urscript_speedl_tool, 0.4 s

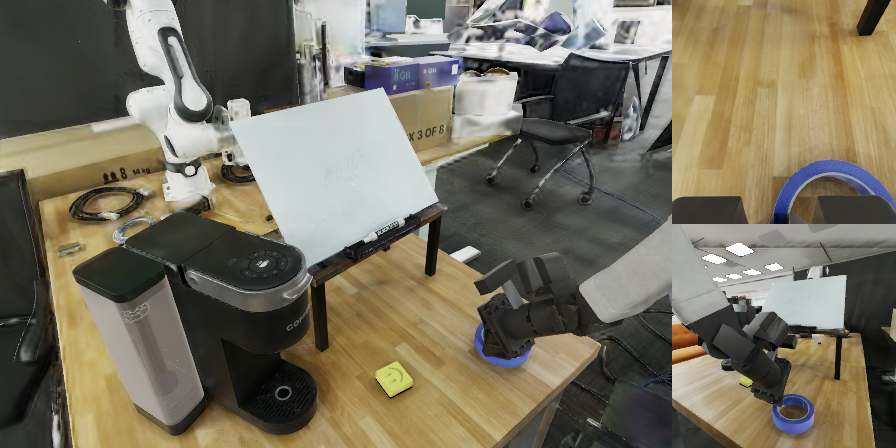R 273 603 529, -43 72 54, 79 1 62, 11. Camera 634, -2 51 86, 100 4 0

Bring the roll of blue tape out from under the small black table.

speedl(in_tool([-0.022, 0.007, 0.015, -0.02, 0.01, 0.03]), a=5)
rq_move(255)
